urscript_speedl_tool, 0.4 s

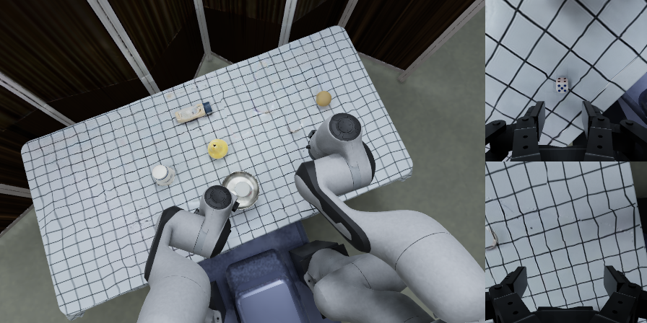R 223 996 226, 0 100 1, 11 1 -99, 74. L -108 1118 9, -15 96 -23, 84 0 -54, 36. Camera 1199, 0 98 21, 100 0 0

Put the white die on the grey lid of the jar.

speedl(in_tool([0.002, -0.002, -0.003, 0.00, 0.01, 0.00]), a=5) # right
rq_move(34) # right
speedl(in_tool([0.006, 0.000, 0.013, -0.01, 0.00, 0.00]), a=5) # left
rq_move(146) # left
